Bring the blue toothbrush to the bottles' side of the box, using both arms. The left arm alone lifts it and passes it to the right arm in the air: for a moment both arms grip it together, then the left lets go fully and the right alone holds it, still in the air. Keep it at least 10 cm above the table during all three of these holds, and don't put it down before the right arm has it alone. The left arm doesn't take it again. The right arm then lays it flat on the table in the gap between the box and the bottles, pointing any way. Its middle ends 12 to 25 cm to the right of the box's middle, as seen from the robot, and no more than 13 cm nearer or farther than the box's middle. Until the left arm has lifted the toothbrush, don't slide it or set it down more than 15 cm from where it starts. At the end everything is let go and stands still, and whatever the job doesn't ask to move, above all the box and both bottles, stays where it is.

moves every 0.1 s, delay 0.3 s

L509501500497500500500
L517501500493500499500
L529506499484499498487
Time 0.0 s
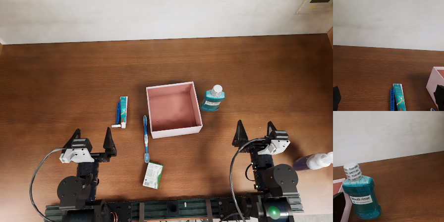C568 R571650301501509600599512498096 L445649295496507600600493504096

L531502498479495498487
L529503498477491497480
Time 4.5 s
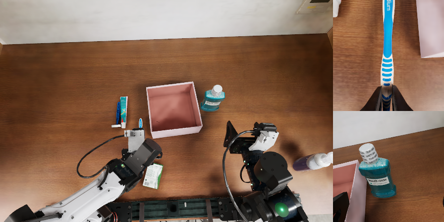C568 R560652300497541591598519495085 L477684290499584555599496509010

R485474505478524526488 L525441507509527501491
R480476505477522527492 L529457505509534504491
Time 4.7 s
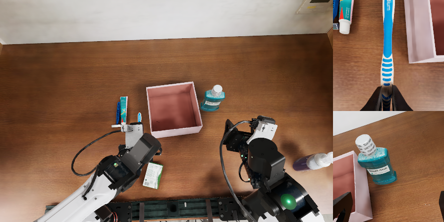C568 R559649299504558582595523479078 L478672291500582557600494508010

R475480504476520528489 L531473502508539506491
R474482503474519528492 L534479502509541507491
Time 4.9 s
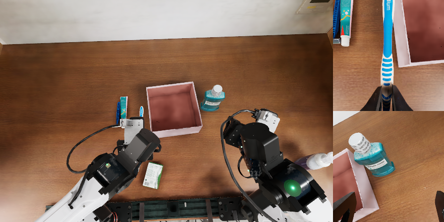C568 R558646299508570571589526464070 L481662292507580560600493498010

R473484503473519528488 L537483501509543507491
R471486503472518528492 L538488500509543507491
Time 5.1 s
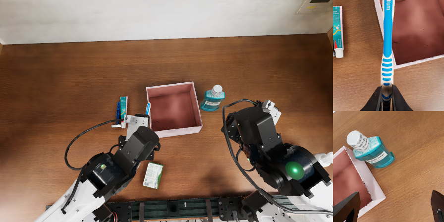C568 R554643299506581558582529451063 L485660292514579559598497480010

R468487502472517528500 L542494500509543507491
R467489502471517527500 L544498499509543507491
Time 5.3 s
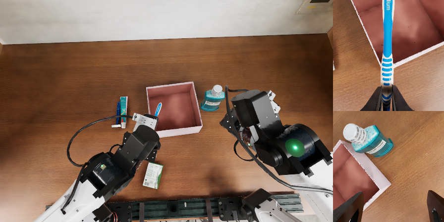C568 R552641299502591542574527438055 L490659293524578558592501461010

R463500504476514524500 L547499497508541507491
R461510506480512520500 L550498495508539506491
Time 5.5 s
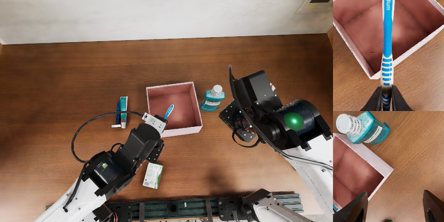C568 R548639299494596527564524427051 L495659293532577556583505444010

R471516503487508514500 L544492497508530503491
R480516504493505509500 L536486499507522500491
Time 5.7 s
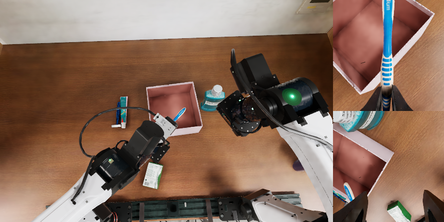C568 R544639300485598513556519419051 L501662293539577550570510429010

R489511502497503505500 L523484500506513499491
R495509499497502502500 L515483502505508498491
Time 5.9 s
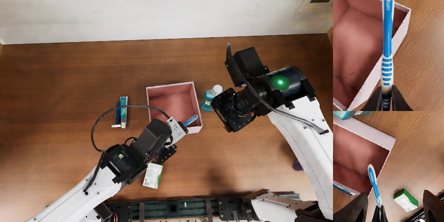C568 R539642300478597505551516415051 L508664292544578544556514419010

R496505500 L511483503504505497491
R497504500 L510484504503504497491
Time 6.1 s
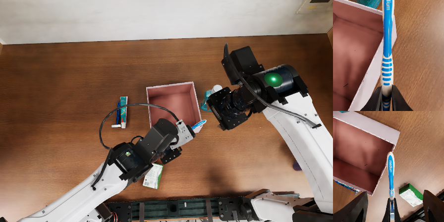C568 R537644301475597505549517414051 L511664291546578541550515415010

R497504500 L509484504503503496491
R497504500 L509484504503503496491
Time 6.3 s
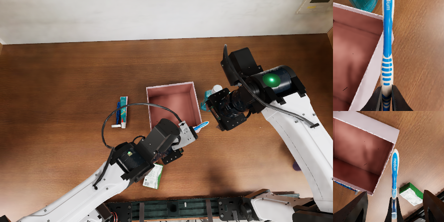C568 R537644301475597505548517414051 L511664291547578541549516414010

R497504500 L508485504503503497491
R498504500 L508485504503503497491
